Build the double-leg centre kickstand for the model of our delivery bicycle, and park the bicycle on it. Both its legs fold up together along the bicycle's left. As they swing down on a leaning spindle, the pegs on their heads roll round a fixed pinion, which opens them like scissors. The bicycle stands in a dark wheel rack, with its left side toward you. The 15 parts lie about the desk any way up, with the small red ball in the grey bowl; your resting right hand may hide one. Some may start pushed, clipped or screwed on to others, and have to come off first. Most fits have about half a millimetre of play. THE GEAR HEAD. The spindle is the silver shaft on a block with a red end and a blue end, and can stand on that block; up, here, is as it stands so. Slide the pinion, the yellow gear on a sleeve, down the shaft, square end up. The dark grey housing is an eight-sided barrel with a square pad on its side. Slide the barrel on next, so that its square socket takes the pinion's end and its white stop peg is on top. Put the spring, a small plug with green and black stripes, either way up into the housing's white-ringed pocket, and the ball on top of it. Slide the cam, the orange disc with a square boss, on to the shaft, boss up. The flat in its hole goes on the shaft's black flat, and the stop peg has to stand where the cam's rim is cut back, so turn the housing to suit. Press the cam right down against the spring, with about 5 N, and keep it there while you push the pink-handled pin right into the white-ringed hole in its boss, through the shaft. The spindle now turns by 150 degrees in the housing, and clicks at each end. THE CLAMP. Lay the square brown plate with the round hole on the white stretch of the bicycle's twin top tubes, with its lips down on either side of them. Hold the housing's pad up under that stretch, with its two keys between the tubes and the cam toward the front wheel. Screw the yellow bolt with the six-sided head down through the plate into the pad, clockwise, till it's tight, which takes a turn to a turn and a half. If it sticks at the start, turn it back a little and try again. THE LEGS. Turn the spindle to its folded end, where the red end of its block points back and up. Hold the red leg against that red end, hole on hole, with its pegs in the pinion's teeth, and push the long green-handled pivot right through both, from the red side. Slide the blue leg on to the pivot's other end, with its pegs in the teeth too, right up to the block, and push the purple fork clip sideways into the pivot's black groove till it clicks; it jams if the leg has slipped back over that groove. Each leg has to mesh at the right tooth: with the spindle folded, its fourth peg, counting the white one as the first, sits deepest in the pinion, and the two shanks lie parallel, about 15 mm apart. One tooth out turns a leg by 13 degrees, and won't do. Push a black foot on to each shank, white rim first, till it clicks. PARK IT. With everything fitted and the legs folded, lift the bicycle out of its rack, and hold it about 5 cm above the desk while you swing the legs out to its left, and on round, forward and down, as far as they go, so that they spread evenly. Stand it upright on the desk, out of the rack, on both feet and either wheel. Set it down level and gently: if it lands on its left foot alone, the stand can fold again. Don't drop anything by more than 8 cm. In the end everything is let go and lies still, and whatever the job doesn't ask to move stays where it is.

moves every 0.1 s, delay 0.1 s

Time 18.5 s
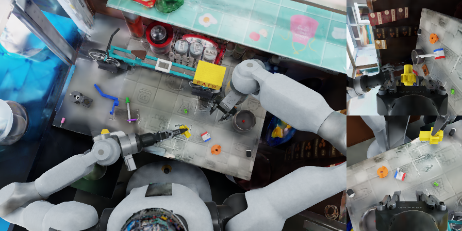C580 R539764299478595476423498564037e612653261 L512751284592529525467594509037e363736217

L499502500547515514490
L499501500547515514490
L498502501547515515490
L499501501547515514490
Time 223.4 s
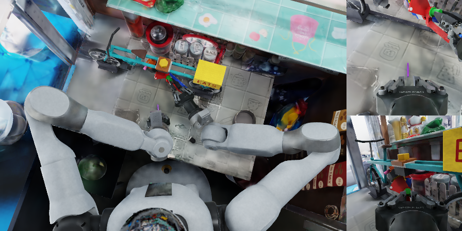C580 R497766339447519583585511552012e614708267 L480790308496585552599498512021e408680291

L498510506
L499508505
L499507504
L499507504
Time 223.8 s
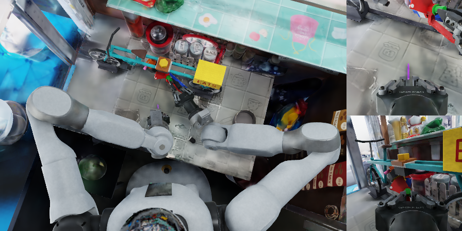C580 R497766339447519583585511552012e614708267 L480794310495585552599498512017e408682292

L499505503
L499505503
L500505504
L499504502500500500482
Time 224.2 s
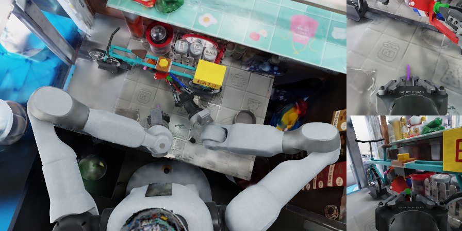C580 R497766339447519583585511552012e614708267 L480796312495585552599498512017e408683292

L500502501500500500482
L500501500500500500490
hold
hold
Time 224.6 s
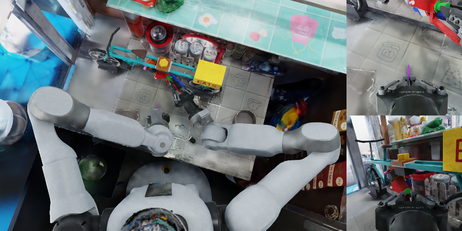C580 R497766339447519583585511552012e614708267 L480796312495585552599498512004e408683292

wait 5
L500493501
L500486501501500499497
L499478506503503496497
L498476510505505493497
L497481514507507490497
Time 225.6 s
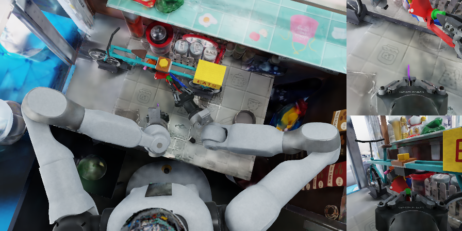C580 R497766339447519583585511552012e614708267 L480791313500584554599494509004e403681290

L497488515508510488497
L494493515508510487497
L494493516508510487497
L493493516508509487497
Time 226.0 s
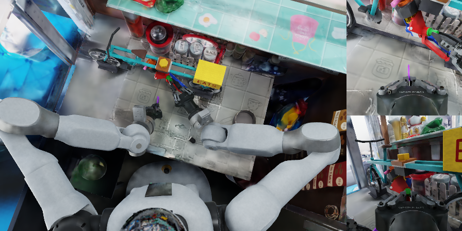C580 R497766339447519583585511552012e614708267 L480787320523575562597476493004e386680280

L493493518509509486497
L492496519509510487497
L489500519508510488497
L488502522508509488497
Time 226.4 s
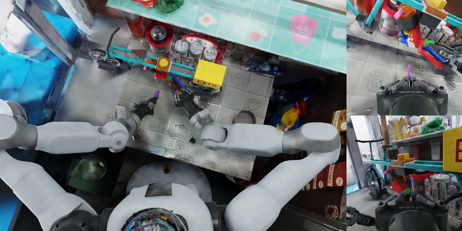C580 R497766339447519583585511552012e614708267 L480784327548560564587459473004e372682268

L486505523509509488497
L485506524509510489497e494510494
L483507525509510489497e501509501
L485505526510510489497
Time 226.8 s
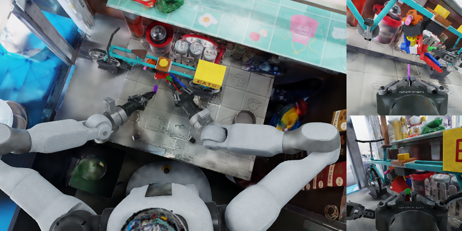C580 R497766339447519583585511552012e614708267 L477785334568541561572448454004e367688262

L485507525510510489497
L489505526509508490497
L493504527508507491497e518519519
L496501519505504495497e517506518
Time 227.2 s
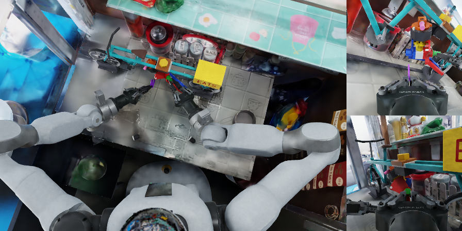C580 R497766339447519583585511552012e614708267 L475787341582521553554443438004e369696265

L500502514503501500497
L505499510502501500497
L510496510
L506497509501500499497e511498511
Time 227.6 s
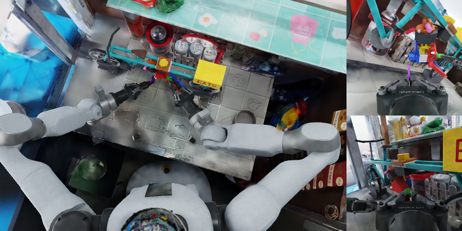C580 R497766339447519583585511552012e614708267 L476788346584517551551444434004e375698271

L505497508e512497511
L505497506
L505496507
L506496507
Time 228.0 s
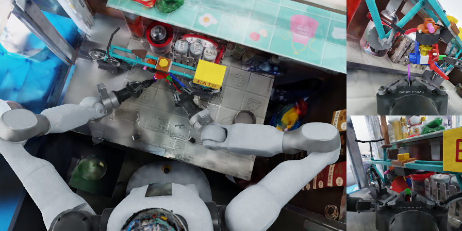C580 R497766339447519583585511552012e614708267 L478788347585517550550444434004e378697274

L505496507e509496508
L503496505e507496506
L501497503
L499497502
